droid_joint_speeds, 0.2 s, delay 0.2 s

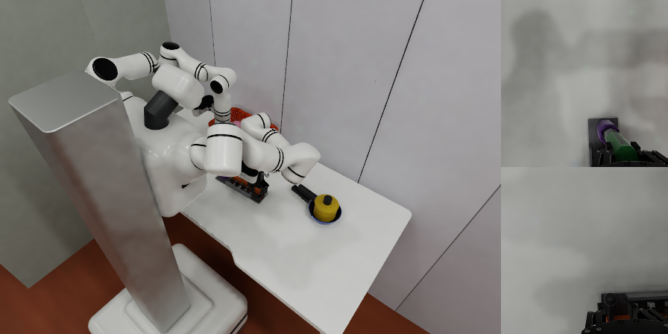R joints 47 96 -133 -98 -126 -93 67, 257 -139 63, 0 0 -100, -3 100 0, 36. L joints -82 -97 -38 -80 100 -86 189, 285 59 141, 1 9 -100, 100 0 1, 28. Camera -392 -618 1027, 55 43 -72, 62 -79 0

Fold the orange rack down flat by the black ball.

[0.00, 0.00, 0.00, 0.00, 0.00, 0.00, 0.00, 0.42, 0.04, -0.05, 0.05, 0.04, 0.05, 0.06, 0.02, 0.99]
